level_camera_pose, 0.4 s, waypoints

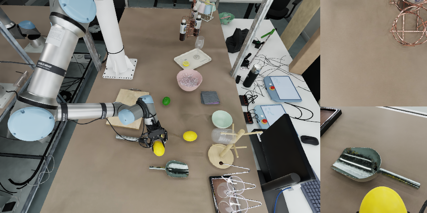R -21 932 360, 20 82 -54, -94 0 -34, 64. L 139 814 1923, -7 100 4, 5 4 -100, 88. Camera 1026, -1 82 58, 100 1 0
R495733340520582446406500466064 L535704731493600504505504400088

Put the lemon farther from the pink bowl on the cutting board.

R478729376516582445404500472042
